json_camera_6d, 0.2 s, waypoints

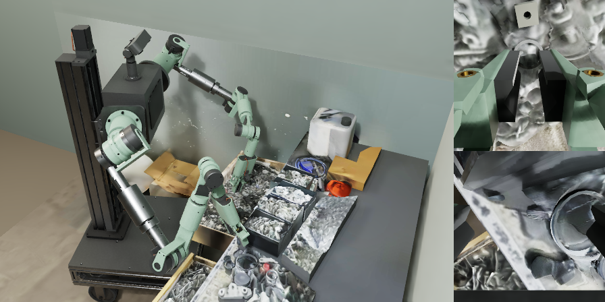R 42 308 1558, 31 79 52, 51 32 -79, 75. L 47 184 2128, -25 79 56, -81 15 -57, 14. Camera 1190, 0 -83 -56
{"right": {"position": [0.042, 0.308, 1.558], "rotation": [0.799, -0.518, 0.305, 0.513, 0.324, -0.795], "gripper": 0.075}, "left": {"position": [0.047, 0.184, 2.128], "rotation": [0.536, 0.593, -0.602, -0.807, 0.150, -0.570], "gripper": 0.014}}

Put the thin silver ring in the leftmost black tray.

{"right": {"position": [0.041, 0.308, 1.558], "rotation": [0.799, -0.518, 0.305, 0.513, 0.324, -0.795], "gripper": 0.075}, "left": {"position": [0.047, 0.185, 2.129], "rotation": [0.535, 0.593, -0.602, -0.808, 0.151, -0.570], "gripper": 0.016}}
